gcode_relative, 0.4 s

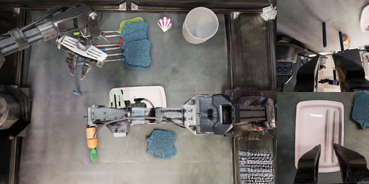R 2 -13 75, 6 -46 -88, -99 -11 -2, 25. L 126 169 139, -63 25 -74, -37 -93 1, 26. Camera 0 -9 854, 10 -4 -99, 1 -100 4

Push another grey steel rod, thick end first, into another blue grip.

T1 G91 G1 X0.0 Y0.0 Z0.0 A0.0 B0.0 C0.0 S25.9
T2 G91 G1 X-0.7 Y0.2 Z-2.5 A0.5 B0.9 C1.1 S27.4
